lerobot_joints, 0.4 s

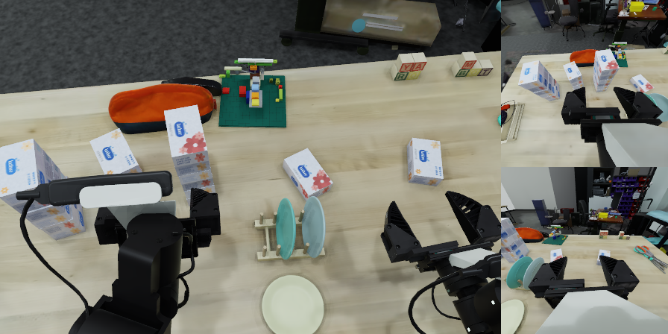R joints 1 -1 0 -6 -3 -2, 262 -233 157, 99 8 -8, 8 -100 2, 93. L joints -25 42 38 -25 -24 -9, 294 196 214, 89 3 -46, 0 -100 -6, 84. Camera 19 90 768, 49 -5 -87, -11 -99 0
{"right_j1.pos": 0.9, "right_j2.pos": -1.1, "right_j3.pos": 0.2, "right_j4.pos": -5.7, "right_j5.pos": -3.3, "right_j6.pos": -1.6, "right_grip.pos": 100, "left_j1.pos": -25.3, "left_j2.pos": 41.9, "left_j3.pos": 38.1, "left_j4.pos": -25.4, "left_j5.pos": -23.7, "left_j6.pos": -8.6, "left_grip.pos": 90}

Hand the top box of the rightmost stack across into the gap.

{"right_j1.pos": 0.9, "right_j2.pos": -1.1, "right_j3.pos": 0.2, "right_j4.pos": -5.7, "right_j5.pos": -3.3, "right_j6.pos": -1.6, "right_grip.pos": 100, "left_j1.pos": -30.1, "left_j2.pos": 66.5, "left_j3.pos": 62.3, "left_j4.pos": -33.3, "left_j5.pos": -30.8, "left_j6.pos": -21.2, "left_grip.pos": 90}
